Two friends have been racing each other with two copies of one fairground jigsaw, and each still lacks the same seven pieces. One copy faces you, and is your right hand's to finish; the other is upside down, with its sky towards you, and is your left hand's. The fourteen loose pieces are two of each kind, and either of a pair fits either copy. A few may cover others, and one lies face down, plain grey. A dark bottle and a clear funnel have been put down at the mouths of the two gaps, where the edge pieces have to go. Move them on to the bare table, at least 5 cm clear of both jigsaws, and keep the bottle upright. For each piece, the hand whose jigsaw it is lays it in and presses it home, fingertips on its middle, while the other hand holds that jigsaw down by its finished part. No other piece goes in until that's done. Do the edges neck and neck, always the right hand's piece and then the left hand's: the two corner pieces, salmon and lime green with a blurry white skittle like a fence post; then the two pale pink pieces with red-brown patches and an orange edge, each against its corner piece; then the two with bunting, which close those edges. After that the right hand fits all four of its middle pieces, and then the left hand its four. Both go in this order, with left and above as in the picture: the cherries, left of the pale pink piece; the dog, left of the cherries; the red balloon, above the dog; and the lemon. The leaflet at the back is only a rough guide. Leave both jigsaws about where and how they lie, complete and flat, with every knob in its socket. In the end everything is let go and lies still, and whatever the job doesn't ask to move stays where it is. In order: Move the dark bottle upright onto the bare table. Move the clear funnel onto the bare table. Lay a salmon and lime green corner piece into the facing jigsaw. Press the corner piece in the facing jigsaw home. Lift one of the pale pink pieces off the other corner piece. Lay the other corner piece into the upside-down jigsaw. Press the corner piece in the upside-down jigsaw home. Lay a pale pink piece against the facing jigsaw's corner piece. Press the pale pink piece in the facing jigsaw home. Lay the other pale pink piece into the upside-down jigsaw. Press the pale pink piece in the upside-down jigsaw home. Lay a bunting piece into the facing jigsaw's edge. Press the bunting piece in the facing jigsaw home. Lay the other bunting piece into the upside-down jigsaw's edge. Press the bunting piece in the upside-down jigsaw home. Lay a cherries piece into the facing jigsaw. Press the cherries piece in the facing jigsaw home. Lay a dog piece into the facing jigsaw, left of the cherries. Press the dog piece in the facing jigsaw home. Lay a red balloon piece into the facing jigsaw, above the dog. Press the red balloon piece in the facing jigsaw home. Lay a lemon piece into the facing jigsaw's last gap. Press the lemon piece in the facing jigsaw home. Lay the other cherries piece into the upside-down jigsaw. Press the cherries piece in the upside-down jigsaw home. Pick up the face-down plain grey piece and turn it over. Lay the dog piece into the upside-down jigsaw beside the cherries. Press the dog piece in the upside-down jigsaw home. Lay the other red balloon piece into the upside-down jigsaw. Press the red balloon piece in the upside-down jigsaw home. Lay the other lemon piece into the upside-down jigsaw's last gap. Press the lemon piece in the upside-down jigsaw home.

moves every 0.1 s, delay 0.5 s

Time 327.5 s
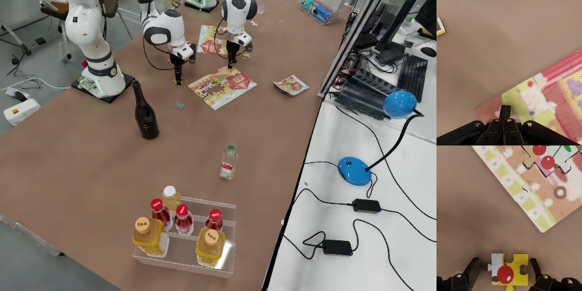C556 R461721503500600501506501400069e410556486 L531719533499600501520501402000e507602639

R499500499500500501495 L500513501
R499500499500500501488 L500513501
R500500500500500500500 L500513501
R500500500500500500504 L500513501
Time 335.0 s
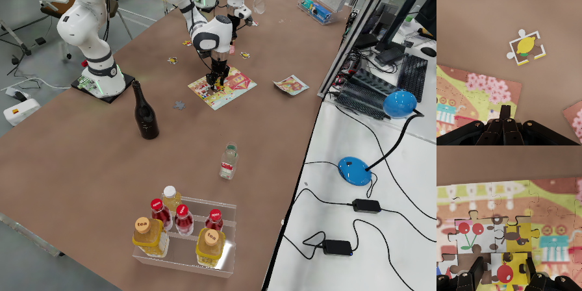C556 R513719491499600499577502564059e432569475 L531704570500600501519501402000e505568662

hold
hold
L500501494
L500502490
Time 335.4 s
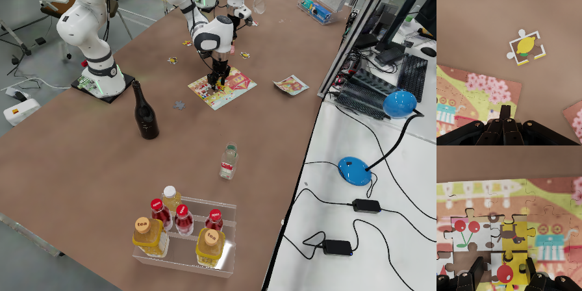C556 R514719491500600500576501565059e433570474 L531704570500600501519501402000e505568662

L500504477
L500506465
L500510449
L499513437
L498516430503498501500
L498518426503498501500
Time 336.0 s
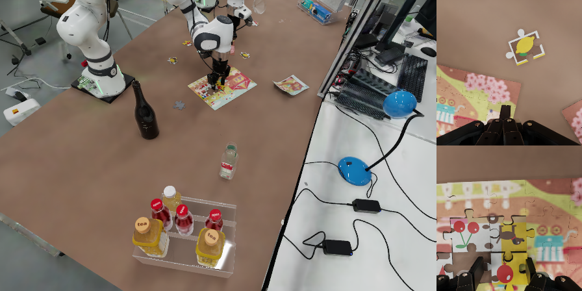C556 R514719492500600500576500565059e433570474 L531704569500600501519501402000e505569662

L498519432503498501500
L499520439503498501500
L500519457503498501500
L501517471502498502500
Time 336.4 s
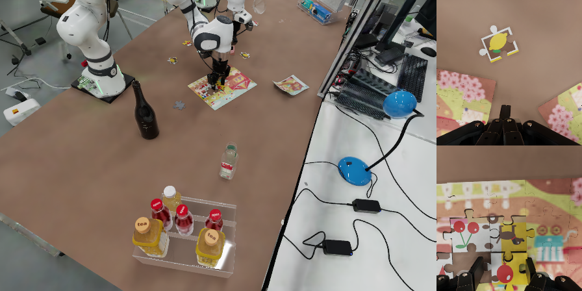C556 R514719492499600500576500565059e433570474 L531705556501600499518499402000e506576655

L502515484502498502500
L501512492502498502500
L501508496502498502500
L501505498502498502500
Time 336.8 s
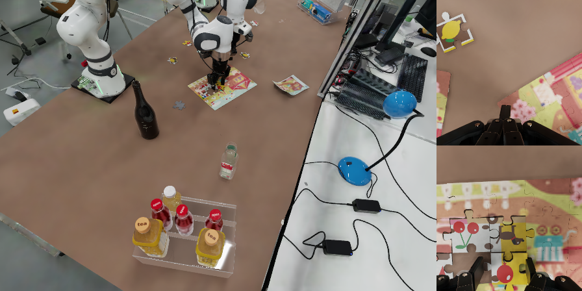C556 R514719492499600500576500565059e433570474 L531710538501600500519499402000e506590645

L501504499502498502500
L501504500502498502500
L501505500502498502500
L501505500502498502500
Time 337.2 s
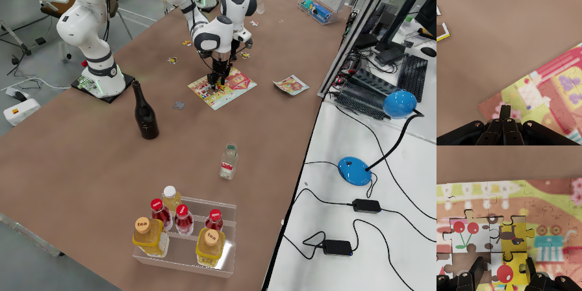C556 R514719492499600500576500565059e433570474 L531715533502600500518499402000e506599640

L501504500502498502500
L501503500502498502500
L501502500502498502500
L501502500502498502500
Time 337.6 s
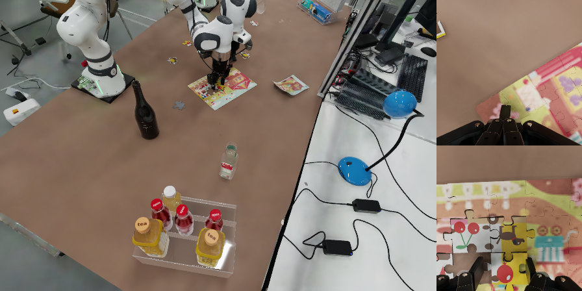C556 R514719492499600500576501565059e433570474 L531716532502600500518499402000e506600640

L501502501502498502500
L501502501502498502500
L501502501502498502500
L501502501502498502500
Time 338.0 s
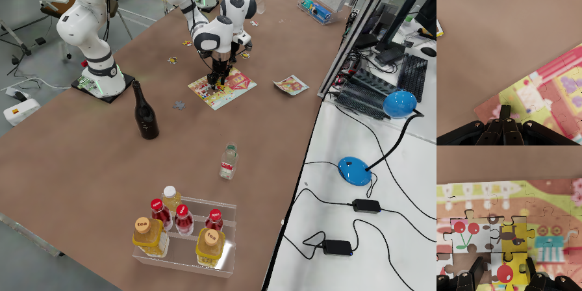C556 R514719492499600500576501565059e433570474 L531718532502600500518500402000e506601639

L501502501502498502500
L501502501502498502500
L501502501501498502500
L501503501501498502500
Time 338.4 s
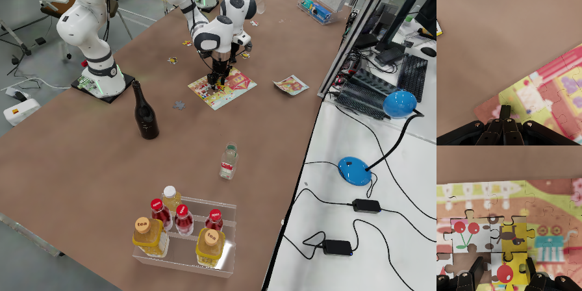C556 R514719492499600500576501565059e433570474 L531718532502600500518500402000e506602639

L500503501
L500504502
L499505502
L499507503
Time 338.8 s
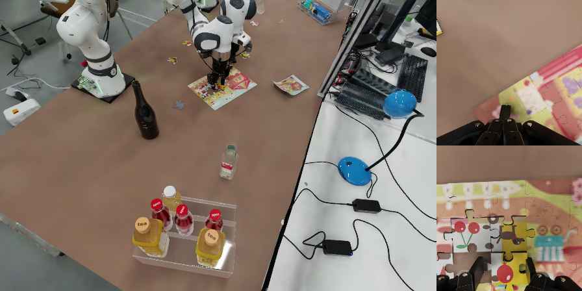C556 R514719491499600500576501565059e433570474 L531719532502600501519500402000e507602639

L499509504
L499510504
L498512505
L498514505
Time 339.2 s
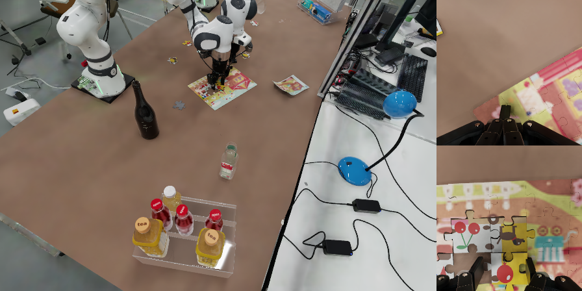C556 R514719491499600500576501565059e433570474 L531719532501600501520501402000e507602639

L498514505
L498514505
L498514505
L498514505
L498514505
L498514505
L498514505
L498514505
R501501499 L498514505
L498514505
L498514505
L498514505
L498514505
L498514505
L498514505
L498514505
L498514505
L498514505
L498514505
L498514505
L498514505
L498514505
L498514505
L498514505
L498514505
L498514505
L498514505
L498514505
L498514505
L498514505
L498514505
L498514505
L498514505
L498514505
L498514505
R501501500499501500490 L498514505
R502501500 L498514505
L498514505
L498514505
L498514505
L498514505
L498514505
L498514505
L498514505
L498514505
